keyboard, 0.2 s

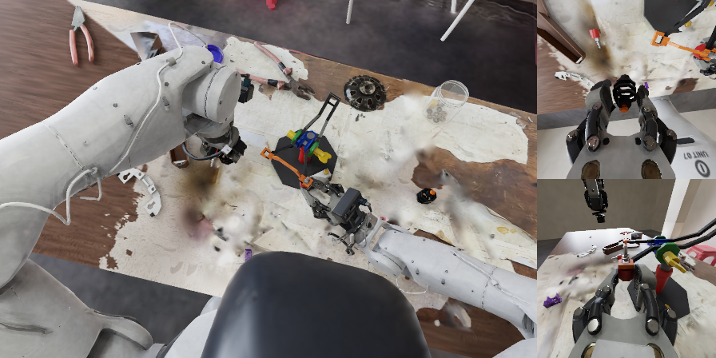R 92 735 236, -78 -9 61, 62 -2 79, 26. L -89 641 277, 4 100 2, 92 -3 -40, 40. Camera 868, 0 95 32, 100 0 0

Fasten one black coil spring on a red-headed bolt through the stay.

R> x9 L> d28 r2 s6 x40
